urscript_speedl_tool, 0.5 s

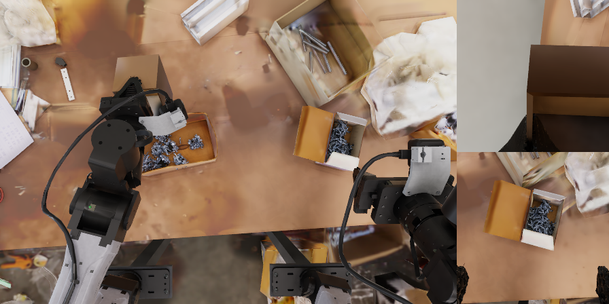R 278 550 -17, -1 87 48, 100 1 0, 94. L -157 599 148, -3 43 90, 10 90 -43, 2. Camera 857, 3 100 4, 100 -3 0

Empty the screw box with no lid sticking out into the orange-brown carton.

speedl(in_tool([0.000, 0.000, 0.000, 0.00, 0.00, 0.00]), a=5) # right
rq_move(0) # right
speedl(in_tool([-0.117, -0.022, -0.023, -0.60, -0.15, -0.11]), a=5) # left
rq_move(255) # left
